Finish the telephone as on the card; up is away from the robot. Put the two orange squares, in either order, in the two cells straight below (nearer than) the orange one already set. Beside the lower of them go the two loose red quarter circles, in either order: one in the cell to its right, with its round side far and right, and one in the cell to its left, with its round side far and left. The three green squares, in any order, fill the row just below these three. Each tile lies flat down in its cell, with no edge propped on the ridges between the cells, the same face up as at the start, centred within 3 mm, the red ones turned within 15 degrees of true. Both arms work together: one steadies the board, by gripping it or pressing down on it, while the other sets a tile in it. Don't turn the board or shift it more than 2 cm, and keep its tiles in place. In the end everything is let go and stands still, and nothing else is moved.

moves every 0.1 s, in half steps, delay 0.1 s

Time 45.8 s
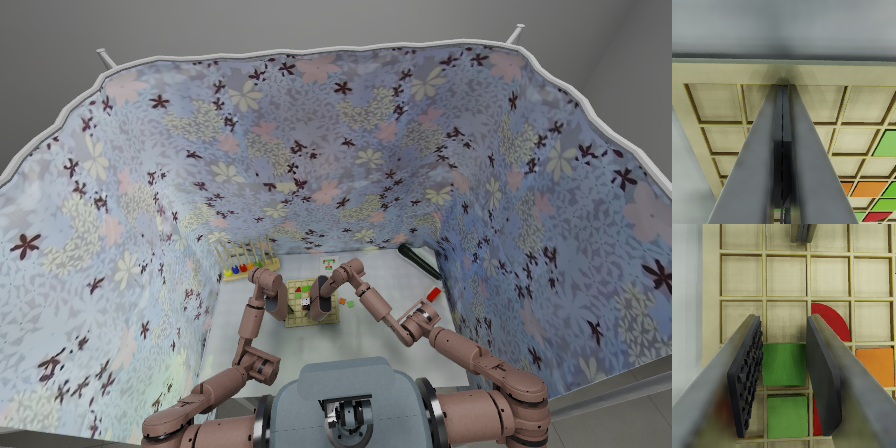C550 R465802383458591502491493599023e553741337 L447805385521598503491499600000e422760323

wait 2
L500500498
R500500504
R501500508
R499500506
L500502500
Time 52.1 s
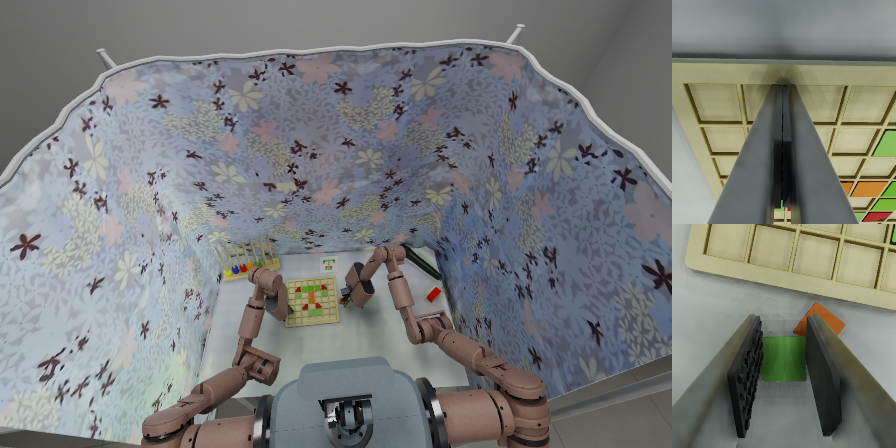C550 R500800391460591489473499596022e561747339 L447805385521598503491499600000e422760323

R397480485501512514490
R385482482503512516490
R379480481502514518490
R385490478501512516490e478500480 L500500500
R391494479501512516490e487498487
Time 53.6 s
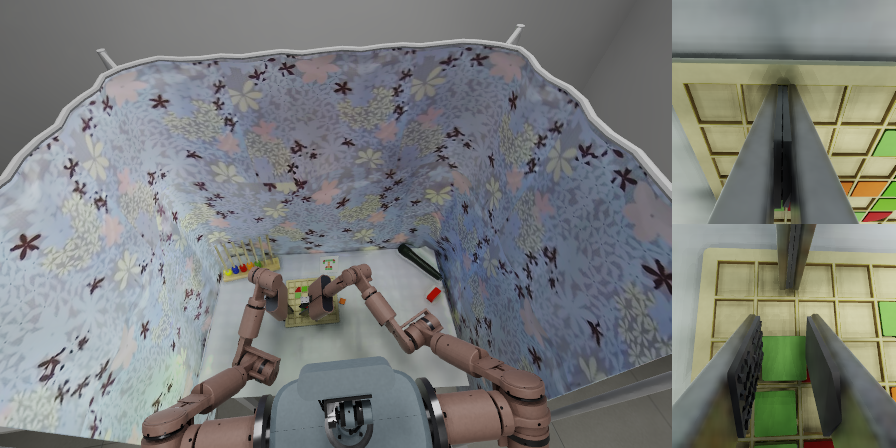C550 R459801384441581500492494599022e556748334 L447805385521598503491499600000e422760323

hold
R498504498502500502490 L500502498
R498510496
R500512496
R500510500e519498516 L500502500
R505508494e527504516
R515510491
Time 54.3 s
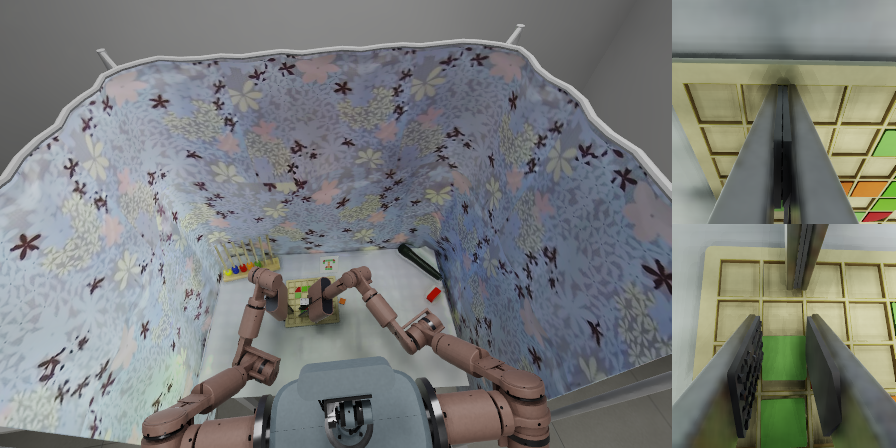C550 R459803383440580501492493599022e557749334 L447805385521598503491499600000e422760323

R510506495
R502504498
hold
hold
hold
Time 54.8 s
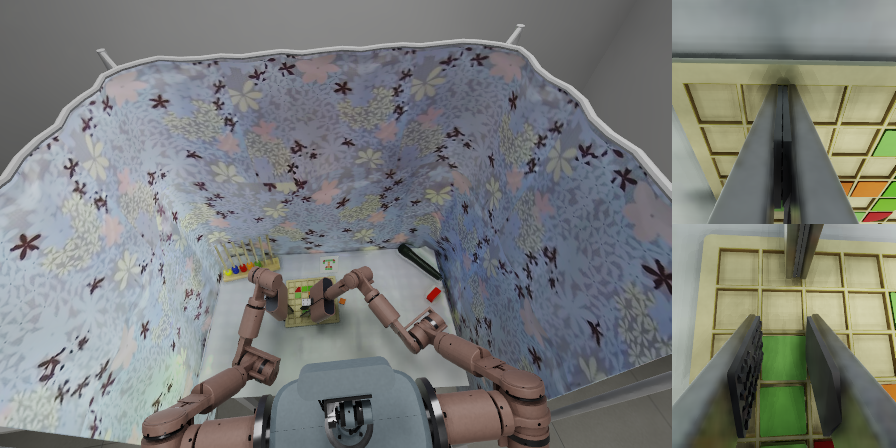C550 R460803383440580502492492599022e560750334 L447805385521598503491499600000e422760323

hold
R500498500500500500514
R500498500500500500513 L500502498
R500492500500500500506 L500500498
R500484500e515490517
R500472500e516486523 L500502500
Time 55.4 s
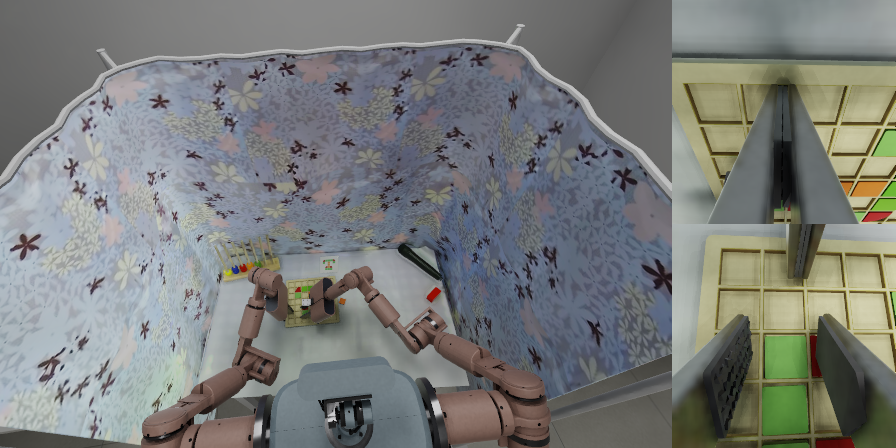C550 R460802382440580500492494600035e560750335 L447805385521598503491499600000e422760323

R504466504
R502478502 L498502500
R500492500 L500502498
hold
hold
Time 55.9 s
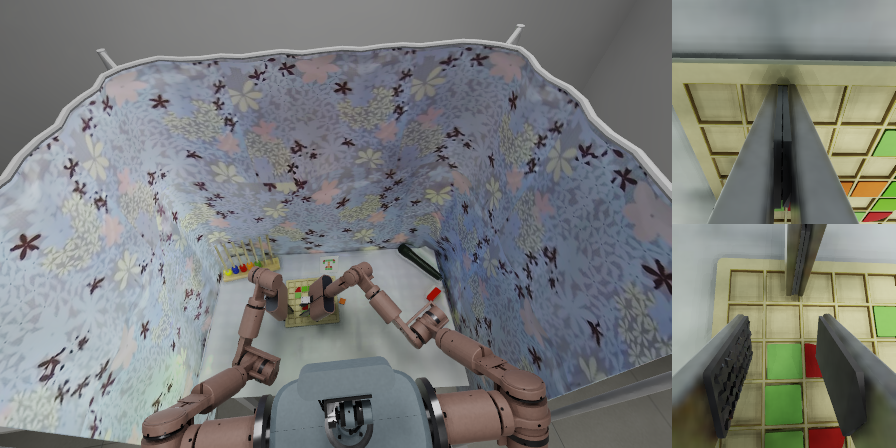C550 R460797383440580501492492599035e562749337 L447805385521598503491499600000e422760323

R511500507500504498500e500502498 L500502500
R546498528499516492500e499510492 L500504500
R592498552495530484500e497518484
R633506566490544477500e496524480
R659514564488554477500e498526478 L500502498
R654520548486552479500e502524478
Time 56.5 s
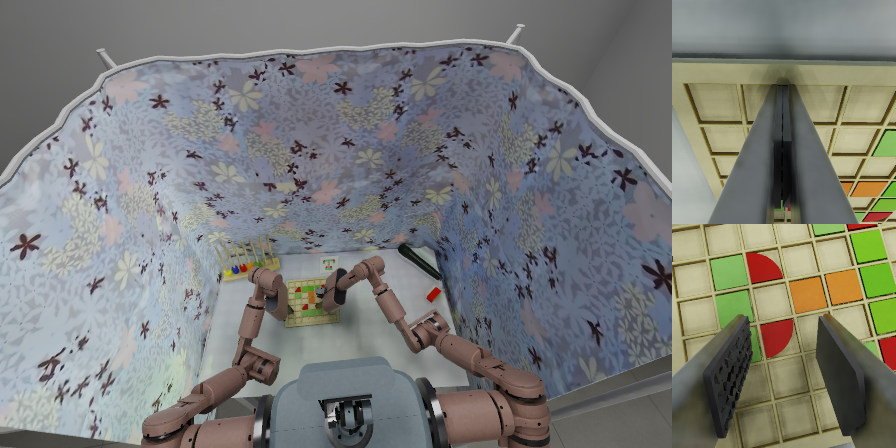C550 R485797395455588513521497598035e561752335 L447805385521598503491499600000e422760323

R608518525489536485500e501514488
R545508508495514494500e501506494
R508500501
hold
hold
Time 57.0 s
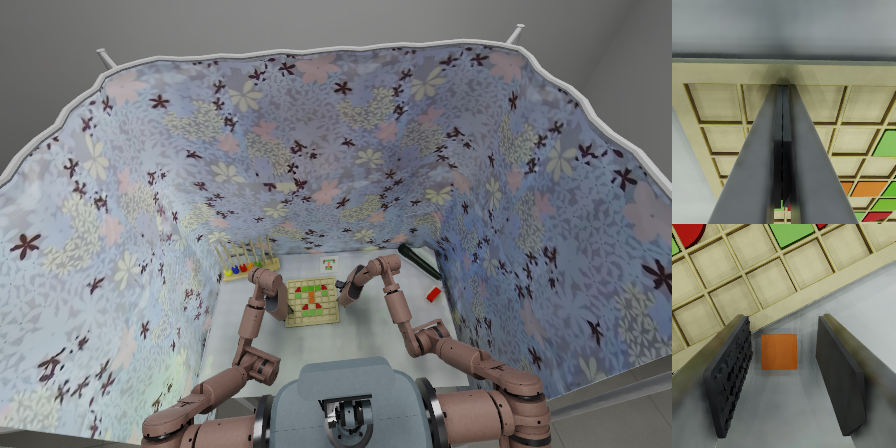C550 R500800399463592514537500593035e562755332 L447805385521598503491499600000e422760323

hold
R500510498500500500465
R501520494500500500465
R501522494500500500489
R500520498e533510511
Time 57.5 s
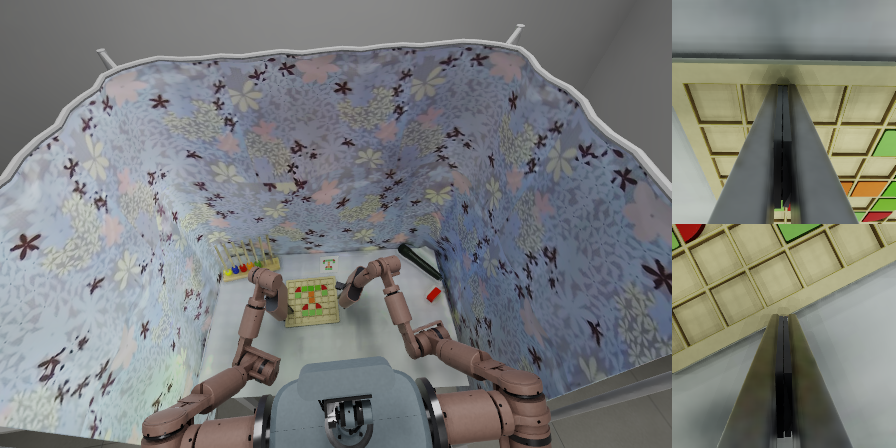C550 R499803397463592514537501593000e563756332 L447805385521598503491499600000e422760323

R500512500e531506515
R506508501
hold
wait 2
R500502502
R500504502
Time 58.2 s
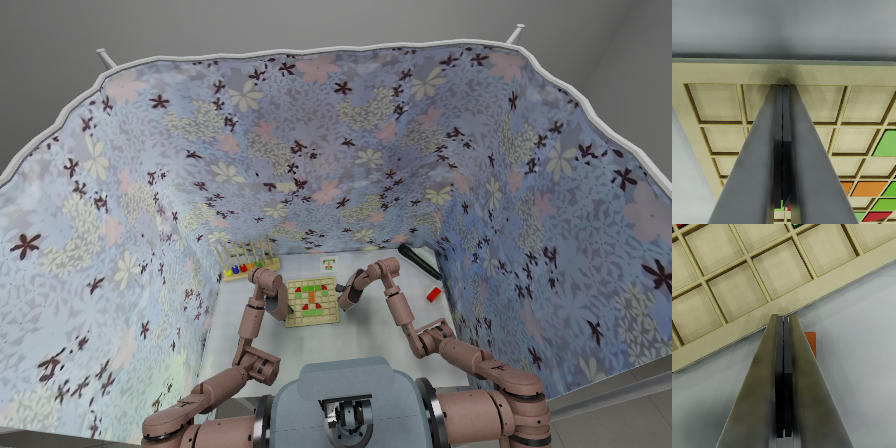C550 R499805397463592514536501593000e566757333 L447805385521598503491499600000e422760323

R500504500
R500506500e523500512
R502506500e529500517
R500500500
R500500500
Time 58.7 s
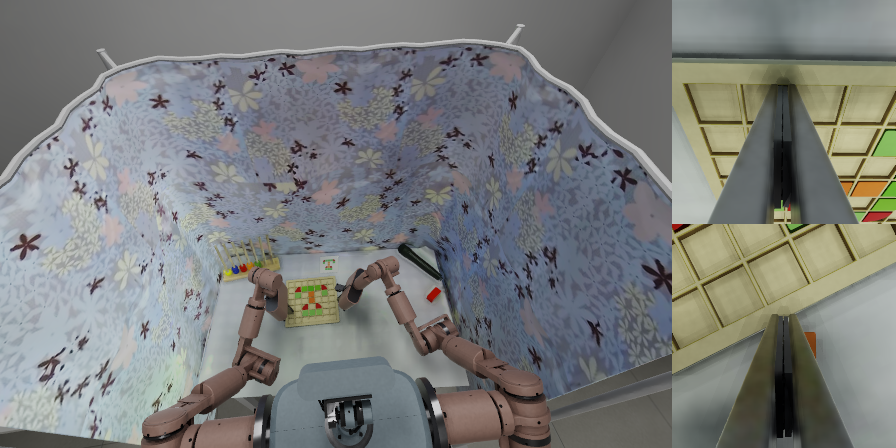C550 R499805397463592514536500593000e569756335 L447805385521598503491499600000e422760323

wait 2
R506502501
R512502501
R520502504
R524502504e531504511
R522502502e533504513
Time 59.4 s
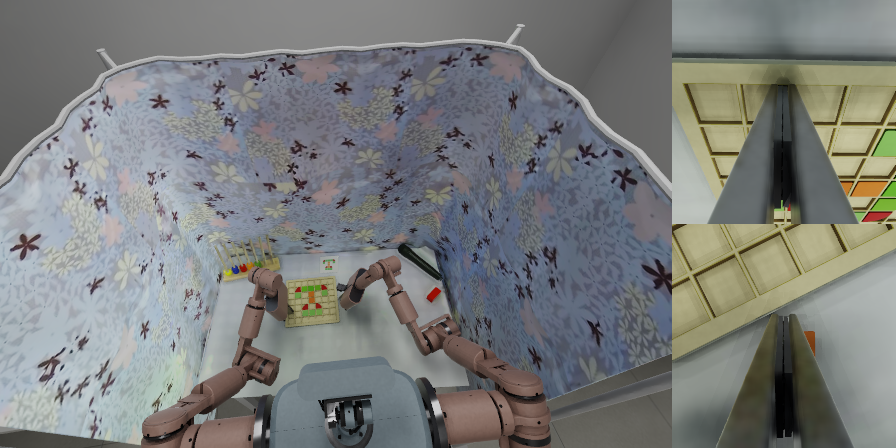C550 R502805398462591514537500593000e571757335 L447805385521598503491499600000e422760323

R520502504
R512494503
R504484500
R500488500
hold
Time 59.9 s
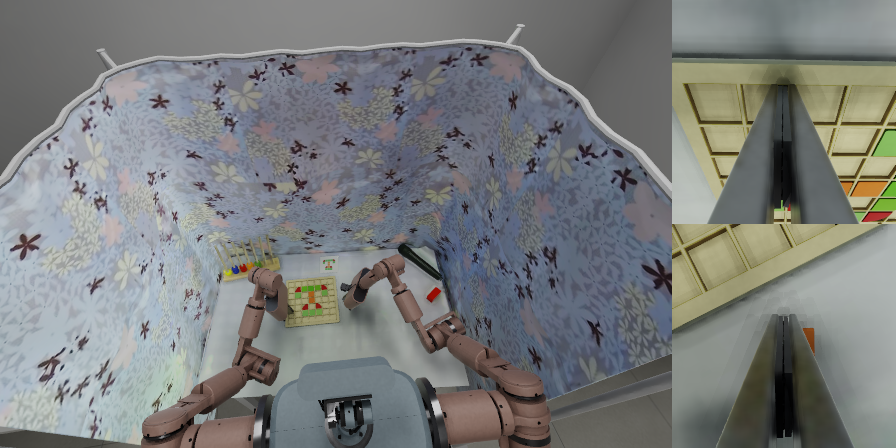C550 R505804398463592514536500593000e575757337 L447805385521598503491499600000e422760323

hold
hold
R498494500500500500535
R496488502500500500535
R494484501500500500517
R490482503
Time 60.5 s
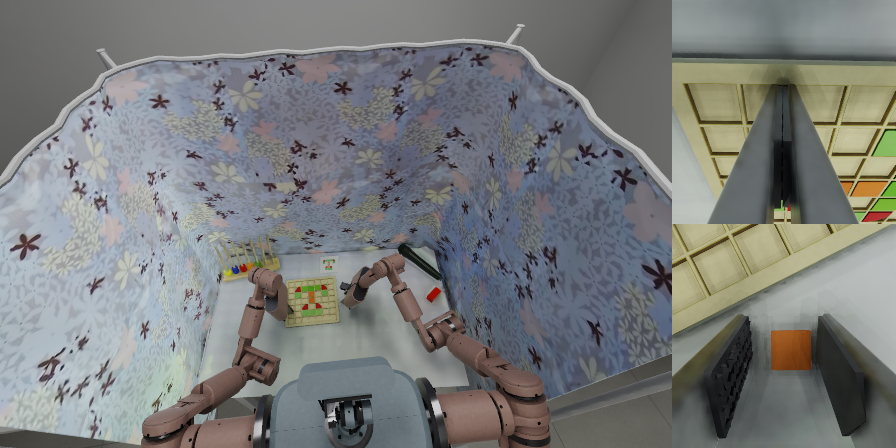C550 R504803398463592514536500593034e575756337 L447805385521598503491499600000e422760323

R492490501
R496498502e513494511
Re515496509
hold
hold
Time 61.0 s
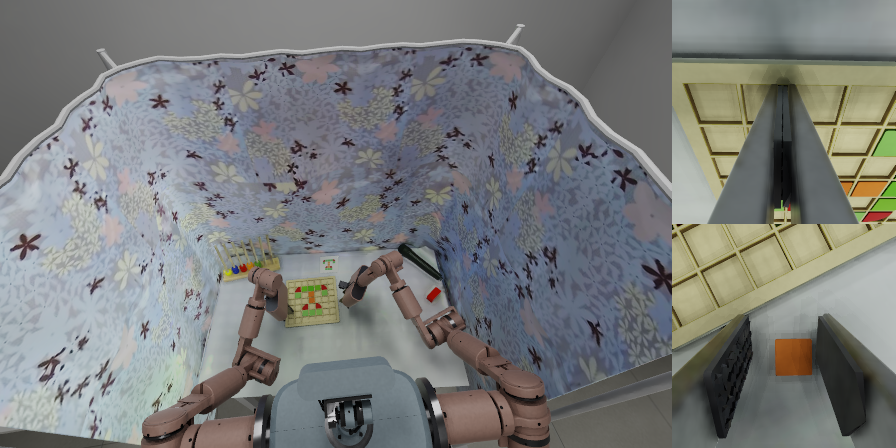C550 R503801398463592514536501593034e575754339 L447805385521598503491499600000e422760323

hold
R499506506
R499512512
R499518510
R500522504
R500518500 L500502500
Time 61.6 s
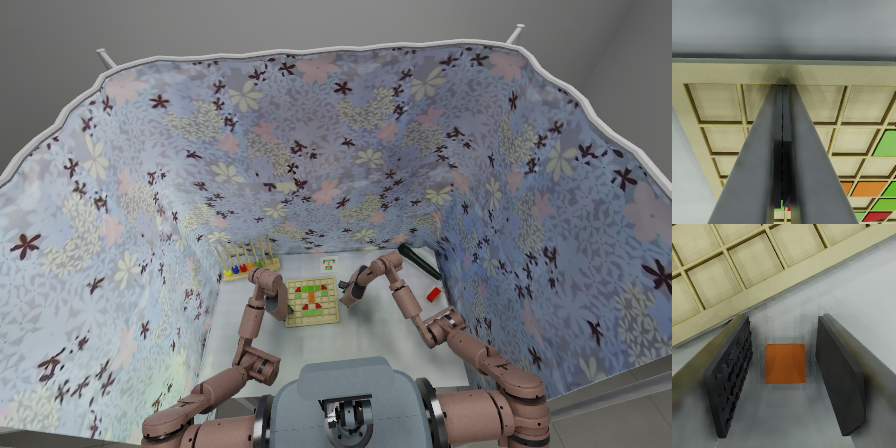C550 R502803400463592514536500593034e575754339 L447805385521598503491499600000e422760323

R500512500e516502503
R500508500e515498507
R502506500
hold
hold
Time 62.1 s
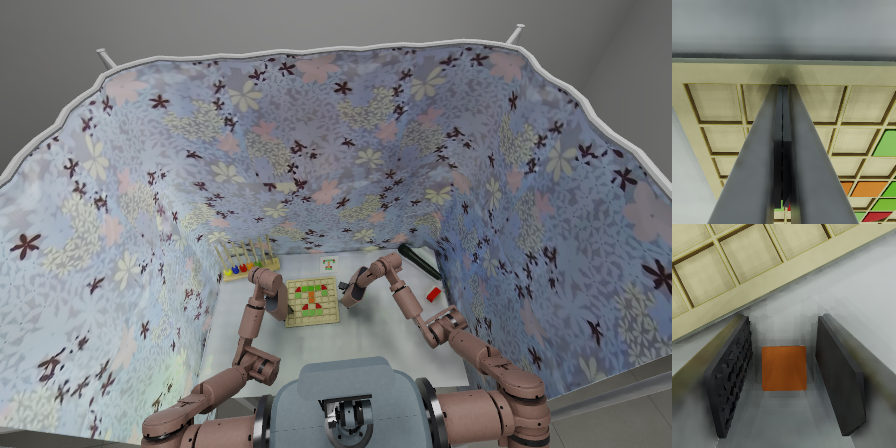C550 R503806400463592514536500593034e577755340 L447805385521598503491499600000e422760323

L500500498
hold
R500500500500498500477
R500500500500498500477 L500502500
R500500500500500500490
R500500500500500500490
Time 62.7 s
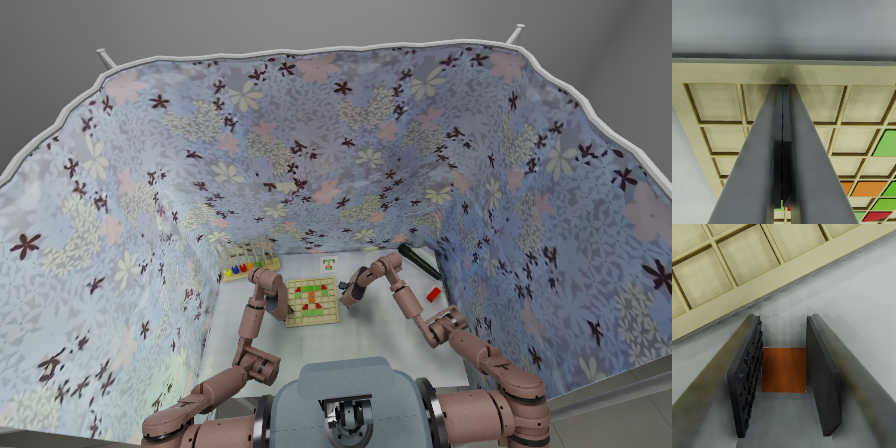C550 R503806400463592514536500593023e577754340 L447805385521598503491499600000e422760323

R500500500500500500490
R492482497500498502490 L500502498
R484464497502494502490 L500504500
R455462492505486506490
R429468488507478511490
R407474482509470517490 L500502498
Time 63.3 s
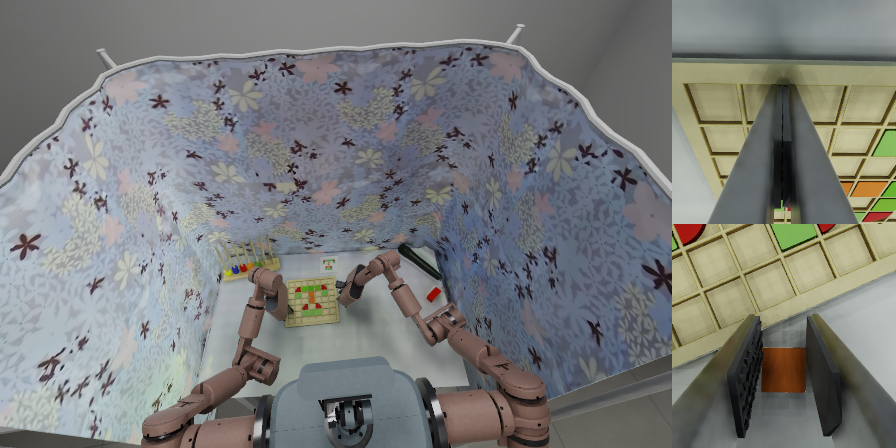C550 R497800399460591513529499596023e575752341 L447805385521598503491499600000e422760323

R395476479508466519490
R394482477506466519490e469472509
R394486477506468519490e467464511
R413494482505474514490
R429502486501478512490
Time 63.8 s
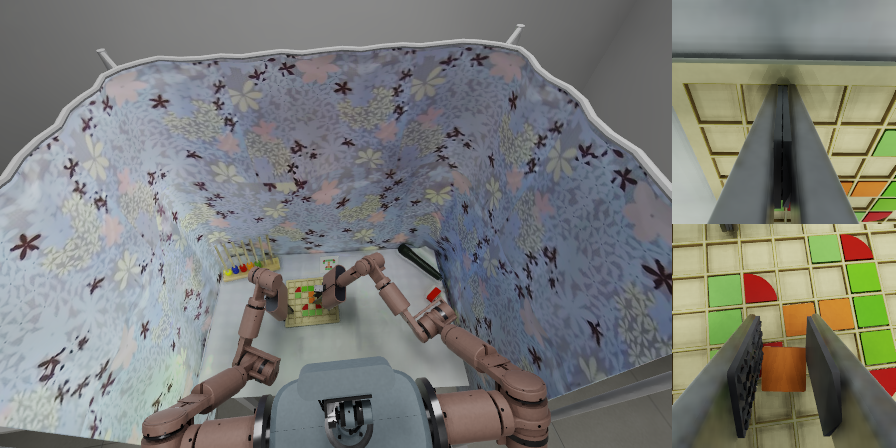C550 R470797393442582504498494600023e567747342 L447805385521598503491499600000e422760323

R459516492499488508490
R480524496
R499518494
R505510490e520506506
R505504494e517502508
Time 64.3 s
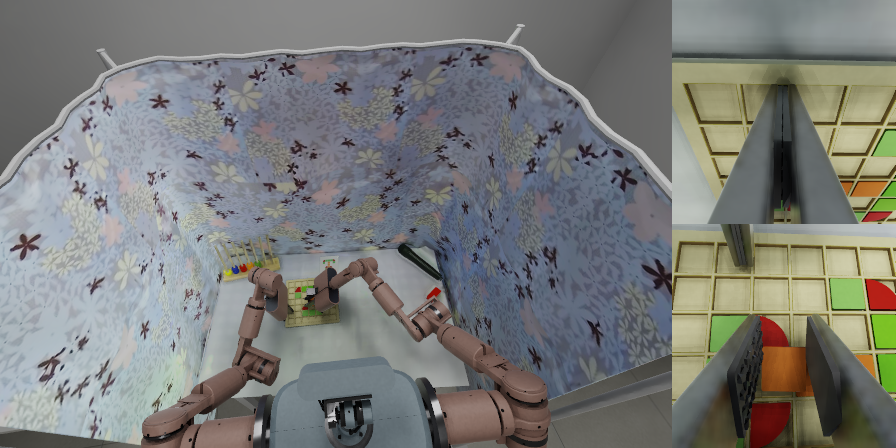C550 R464800391439579500493494600023e563744342 L447805385521598503491499600000e422760323

R506504501
hold
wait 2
R500502502502498500490 L500502500
R500504504502496500490
R500506504
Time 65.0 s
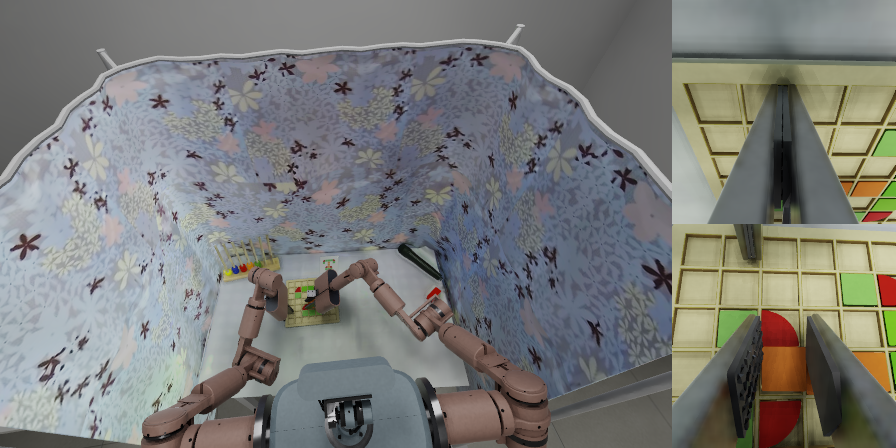C550 R465801391439580500491493599023e565745342 L447805385521598503491499600000e422760323

R500508502
R503510492
R507512485
R505508488e520508504
R502506496e513500507
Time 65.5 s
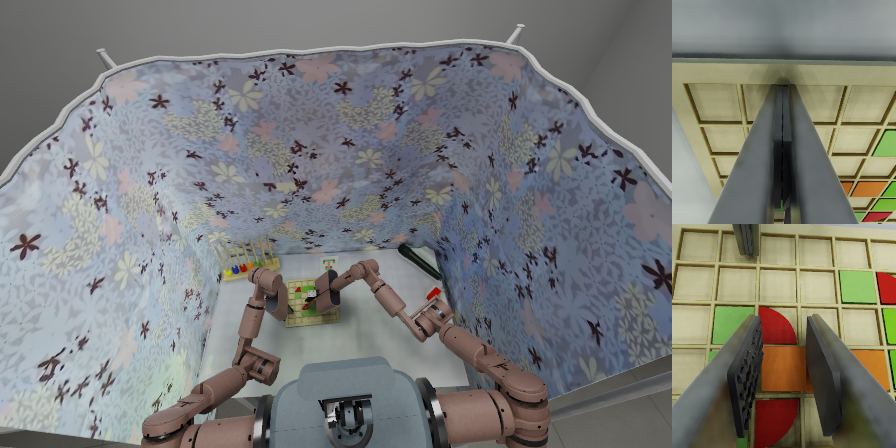C550 R465803390439579501491493599023e566746342 L447805385521598503491499600000e422760323

hold
hold
hold
R502500500502500500514
R500496500502500500513
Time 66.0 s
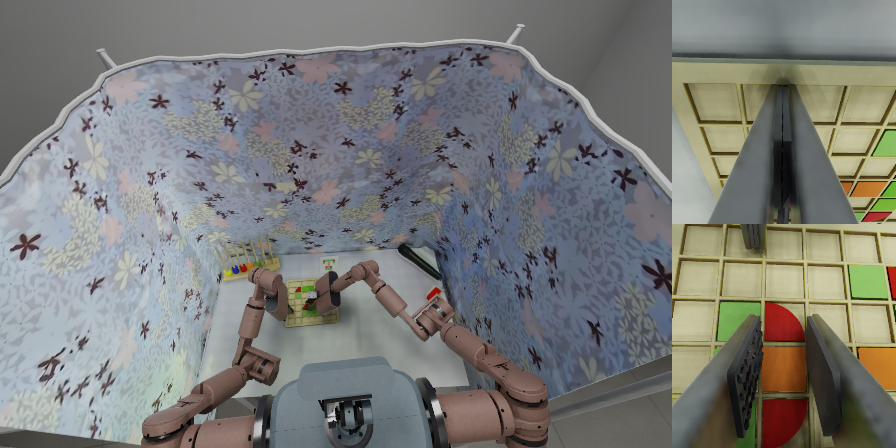C550 R465802390439579501491492599029e567746343 L447805385521598503491499600000e422760323

R500490500500500500506
R500484500
R500474500
R500466500
R500478502e509486515
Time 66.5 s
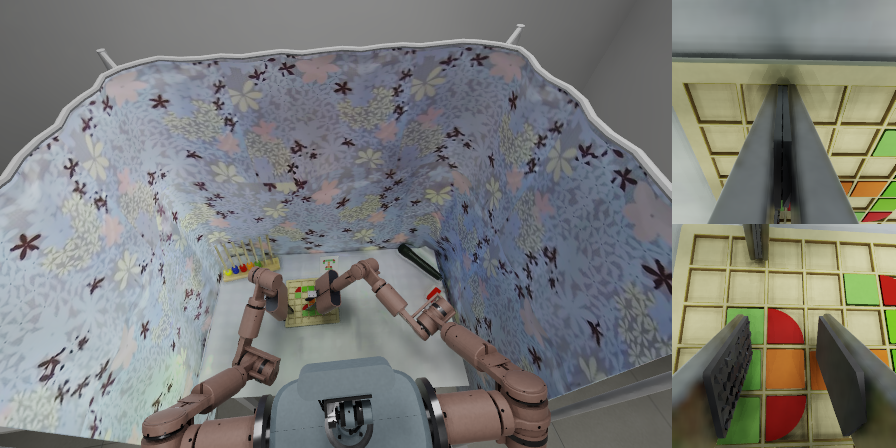C550 R465798390439579500491493599035e568745343 L447805385521598503491499600000e422760323

R500492502e507490511
hold
hold
hold
R506490499500500500540 L496488496500500500535
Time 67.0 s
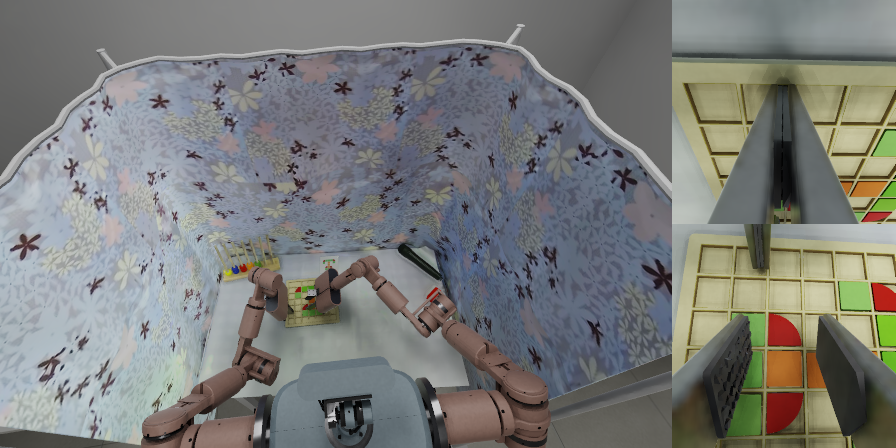C550 R465797390439579500491493599035e569744345 L447805385521598503491499600000e421759324

R514482497500500500540 L492476495500500500535
R527466494500500500524 L485456491500500500517e472488518
R537456491500500500508 L479438484e464484523
R541452493 L473438484
R541452493 L475446488
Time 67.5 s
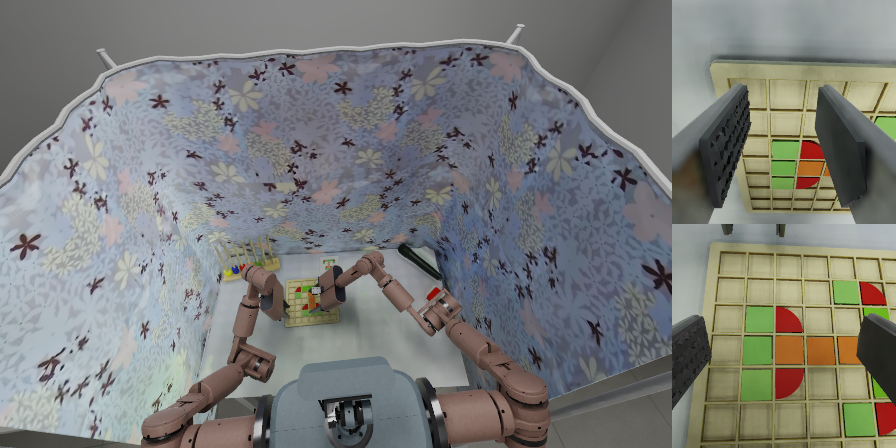C550 R472788388439579500491493599081e574744347 L443794381521598502491500600034e417758326

R531462495 L485472493
R522472498e525492514 L494494497e465496507
R512486499e517492510 Le467498505
R506496501 L494502499
hold
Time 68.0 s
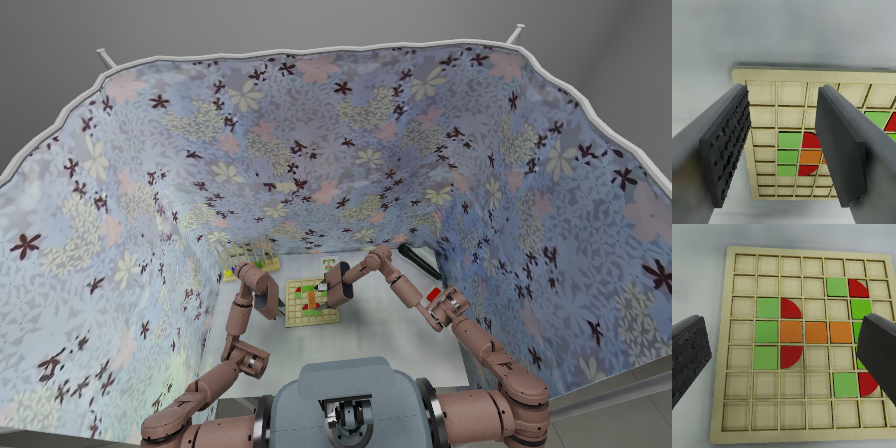C550 R477782388439579501491492599081e580744349 L441791380521598502491500600034e413756328

hold
hold
hold
hold
hold
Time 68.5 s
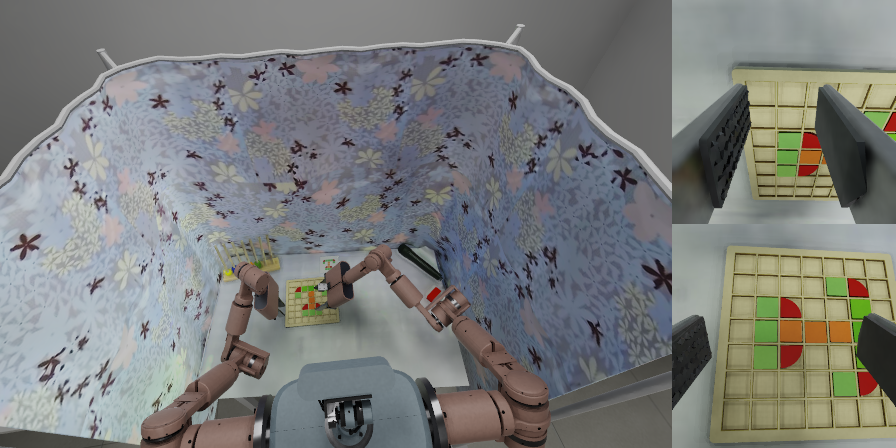C550 R477782388439579501491492599081e580744349 L441791380521598502491500600034e412756328

hold
hold
hold
hold
hold
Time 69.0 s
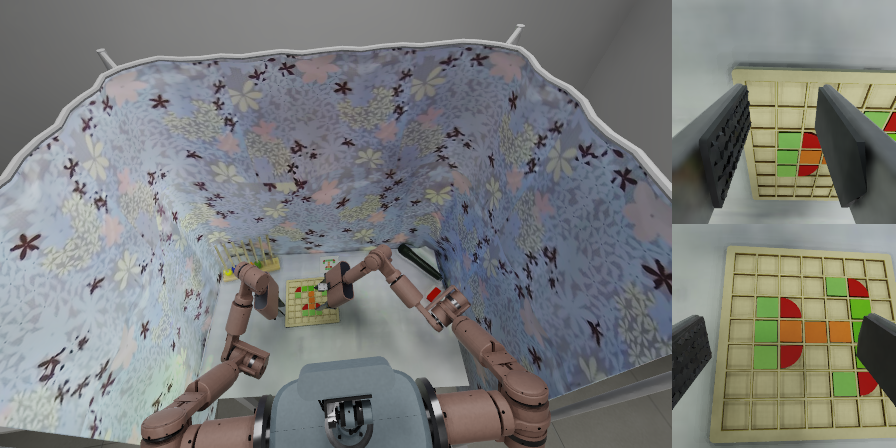C550 R477782388439579501491492599081e580744349 L441791380521598502491500600034e412756328

hold
hold
hold
hold
hold
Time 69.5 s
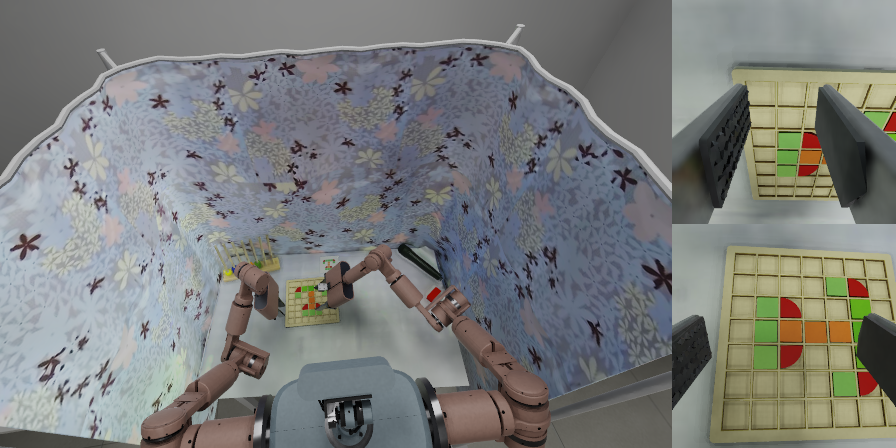C550 R477782388439579501491492599081e580744349 L441791380521598502491500600034e412756328

done
